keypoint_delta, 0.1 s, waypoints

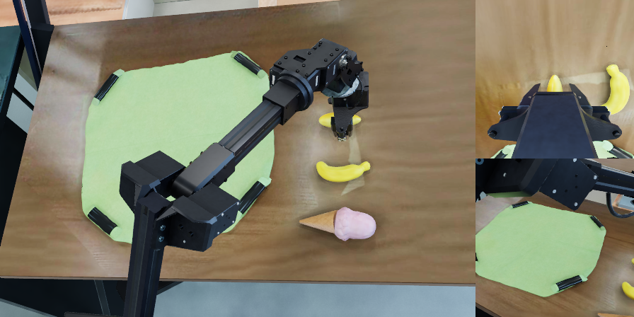R 4 711 389, 0 100 1, -9 1 -100, 36. Camera 730, -19 89 42, 98 21 0

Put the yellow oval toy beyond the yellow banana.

R501480501498501502498499494
